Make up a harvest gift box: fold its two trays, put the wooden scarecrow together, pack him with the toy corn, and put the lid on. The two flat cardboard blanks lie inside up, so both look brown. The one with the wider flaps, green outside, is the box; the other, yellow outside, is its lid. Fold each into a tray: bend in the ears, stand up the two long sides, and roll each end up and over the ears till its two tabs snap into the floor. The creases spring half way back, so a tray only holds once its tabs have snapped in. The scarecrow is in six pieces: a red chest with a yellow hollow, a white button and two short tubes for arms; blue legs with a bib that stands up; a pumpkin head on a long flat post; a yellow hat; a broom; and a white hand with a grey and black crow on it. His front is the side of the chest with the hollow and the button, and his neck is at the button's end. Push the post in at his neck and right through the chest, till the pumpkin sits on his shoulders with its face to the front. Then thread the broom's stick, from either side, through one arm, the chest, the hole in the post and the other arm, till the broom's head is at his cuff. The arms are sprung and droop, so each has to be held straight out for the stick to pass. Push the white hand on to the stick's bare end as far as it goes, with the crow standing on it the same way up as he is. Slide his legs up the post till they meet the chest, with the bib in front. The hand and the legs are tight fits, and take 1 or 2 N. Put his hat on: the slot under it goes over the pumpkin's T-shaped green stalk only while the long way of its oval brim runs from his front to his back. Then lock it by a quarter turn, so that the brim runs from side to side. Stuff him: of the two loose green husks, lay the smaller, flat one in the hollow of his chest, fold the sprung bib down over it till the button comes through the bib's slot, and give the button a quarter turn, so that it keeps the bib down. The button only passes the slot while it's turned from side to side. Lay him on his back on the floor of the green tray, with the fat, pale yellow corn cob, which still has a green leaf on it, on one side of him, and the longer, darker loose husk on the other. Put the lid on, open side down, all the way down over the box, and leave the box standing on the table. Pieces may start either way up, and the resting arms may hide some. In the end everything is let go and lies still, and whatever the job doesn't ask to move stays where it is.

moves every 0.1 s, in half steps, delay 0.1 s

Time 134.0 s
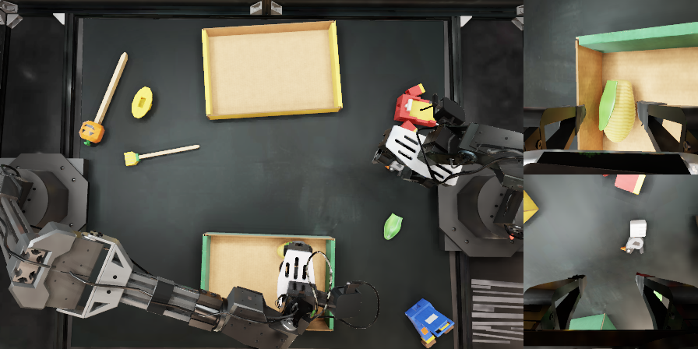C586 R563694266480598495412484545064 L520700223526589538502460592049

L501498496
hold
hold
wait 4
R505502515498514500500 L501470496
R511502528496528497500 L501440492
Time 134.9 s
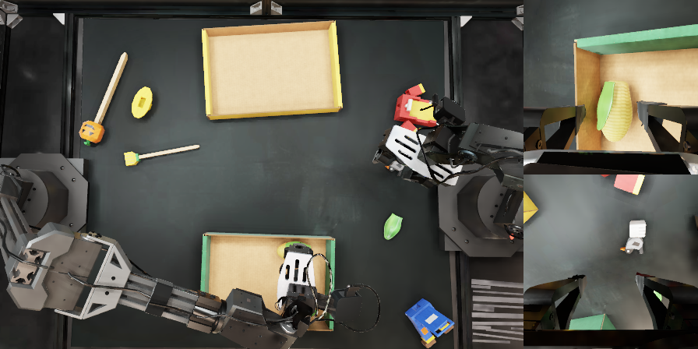C586 R564694267480598495413485546064 L520699222526589538503460592049

R513504531496528497500 L500440490
R516502535496530497500 L497466491512536514512
R521502540496536497500 L497488495521572530512
R526504545496542497500 L499500496528592537506
R530504546496544497500 L499500494527596539500
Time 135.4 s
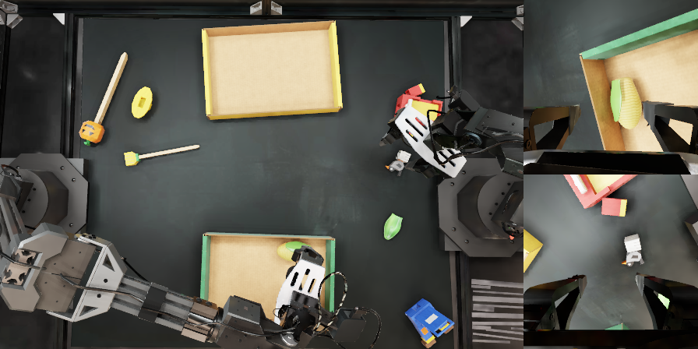C586 R568695275481598497429488569064 L520691221527589538542454578060

R533504542494544497500 L498502498527596539500
R538506539494544497500 L496504499527596539500
R540506536494542497500 L496506501529594540500
R541506534494542497500 L494510501529594542500
R544506528494544497500 L492510501529596542500
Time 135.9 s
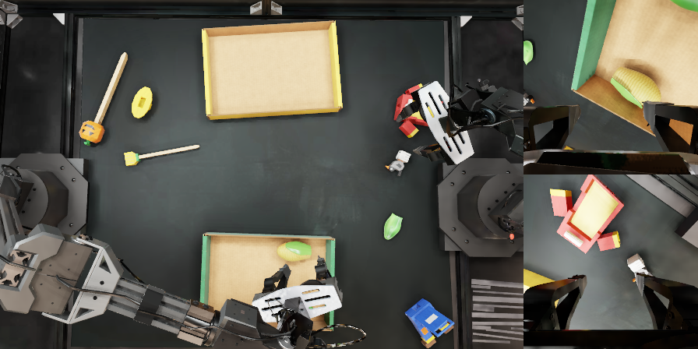C586 R576695285482598500456492590064 L521690220529589536593466511060

R546508527494544497500 L492510501529596542500
R543508522494538497500 L465510516518566536500
R540508515494534497500 L439514532510536532500
R535508510494530497500 L432514539503518527500
R531508510494528497500 L427518546501514527500
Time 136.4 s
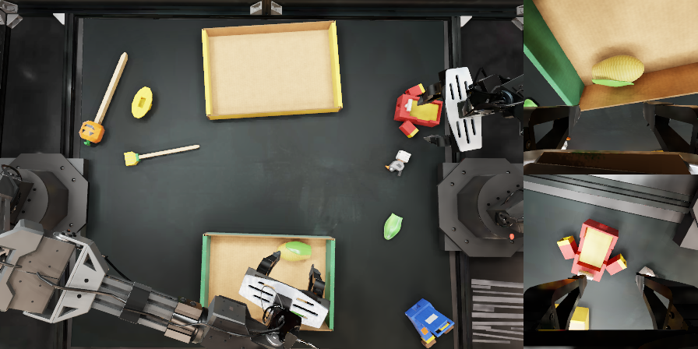C586 R584696291483599503485495599064 L514689222524591534591491460060

R531508510494528497500 L423520553501514527500
R532508512492528497500 L421520555501514529500
R530508515492528497500 L417522554499514528500
R527508519492528499500 L417522554497514526500
R524504523494528499500 L416522552497514526500
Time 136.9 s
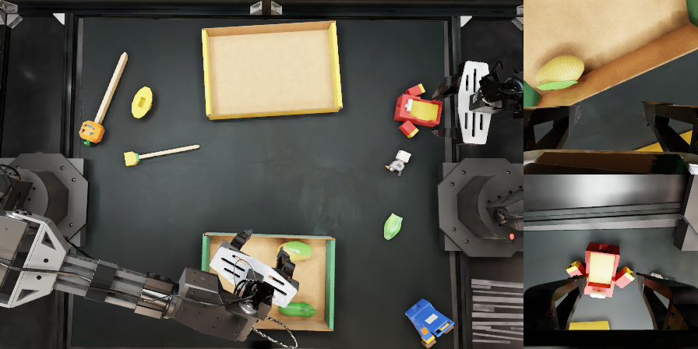C586 R590697295486599501507500600064 L499689232514594532585505448060

R516502515496518499500 L438522538498506520500
R507502505498508500500 L438524538498506520500
L428526542496508524500
L418524550495510526500
L438524540496506520500
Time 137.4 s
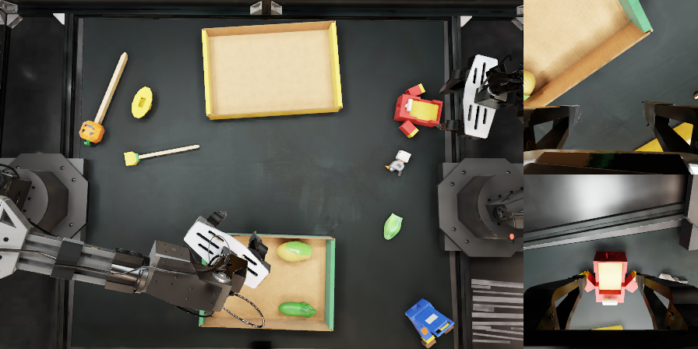C586 R593698297486599501515501599064 L486689240506596528579513440060

L437526535495504519500
L426530540494508521500
L414530550494508523500
L434528537495504519500
L433530535495502519500
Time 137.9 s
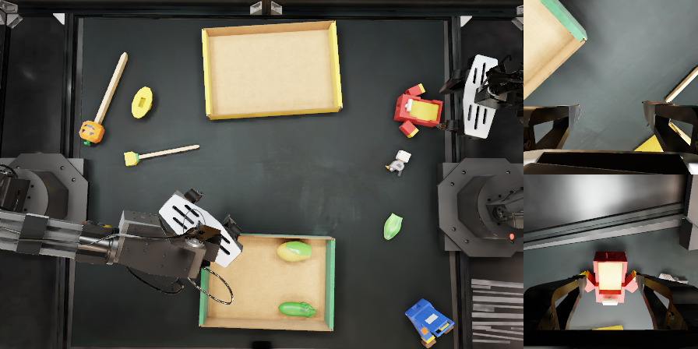C586 R593698297486599501516501599064 L475689248500597524574516435060

L424534537492504521500
L412532547490504523500
L435530535493500517500
L433530533493498517500
L423532535491498519500
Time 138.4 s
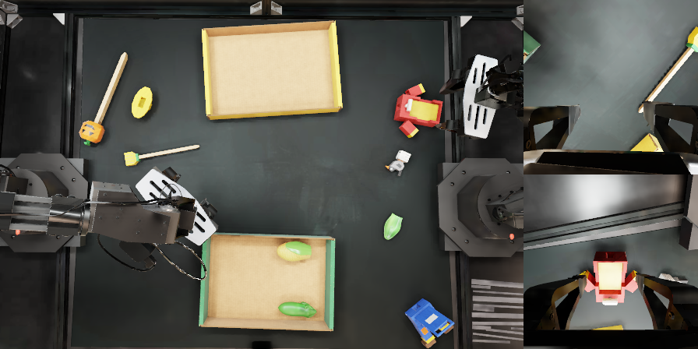C586 R593698297486599501516501599064 L464691255495598519570517431060

L411532543486498520500
L431532532491496517500
L430530528489494514500
L421532531487494516500
L409532541485492516500
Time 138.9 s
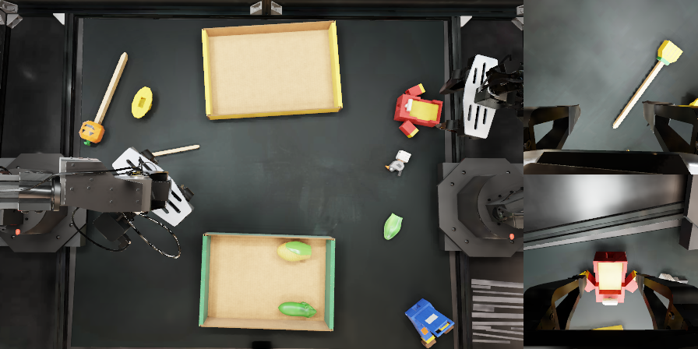C586 R593698297486599501516501599064 L451692263491599512570515430060

L430530528489494514500
L431530524489490514500
L422532527486488512500
L410532539484482511500
L431530524488486512500
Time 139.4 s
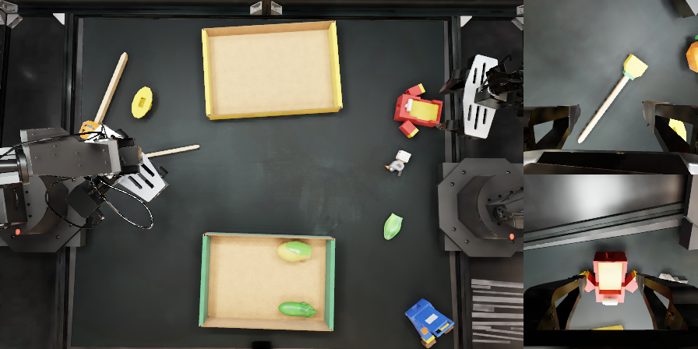C586 R593698297486599501516501599064 L438693272491599505574510434060

L429530520486482510500
L423532521484480507500
L411532531482472507500
L412532529483470505500
L419532522483470505500
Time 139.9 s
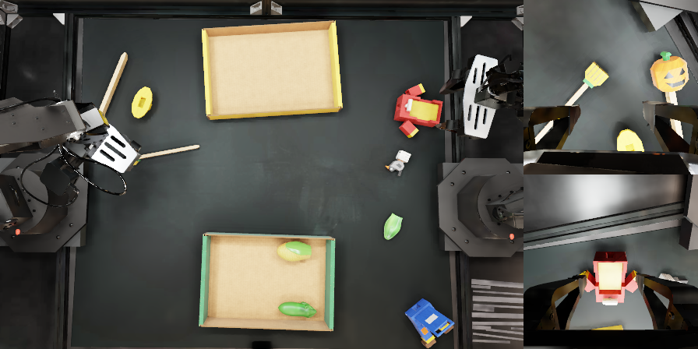C586 R593698297486599501516501599064 L426694280494600498583504445060

L428532516483472505500
L446528505485480505500
L454528498486484508500
L458526495487486506500
L461528493485484505500
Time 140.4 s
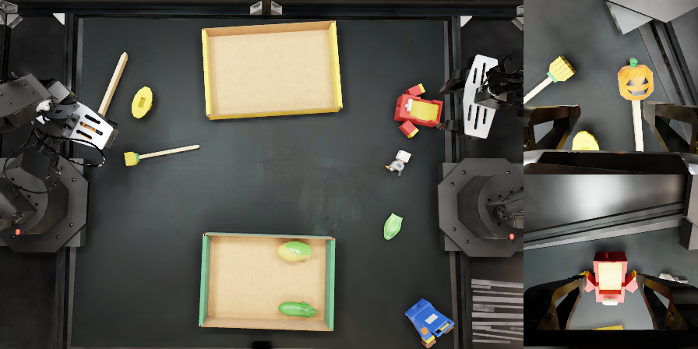C586 R593698297486599501516501599064 L417695286497600495591500458060

L465526494485486505500
L469526490485488505500
L470526487484490507500
L470526487487490506500
L470528487485490505500
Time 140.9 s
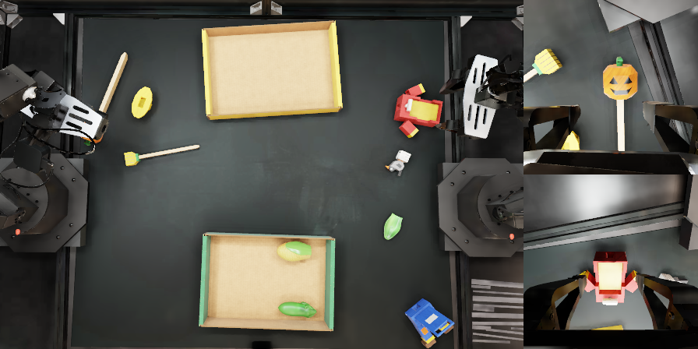C586 R593698297486599501516501599064 L413695289499600494594499465060

L474526485485490505500
L479526482484494507500
L485526479486498508500
L486526477486498508500
L486526475484498507500
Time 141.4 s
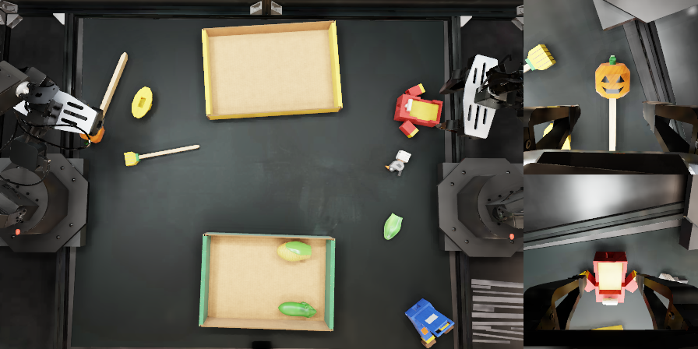C586 R593698297486599501516501599064 L411695290500600494595498468060

L486526475484498507500
L489518482489498506500
L492512488493498503500
L497506495
L498502498
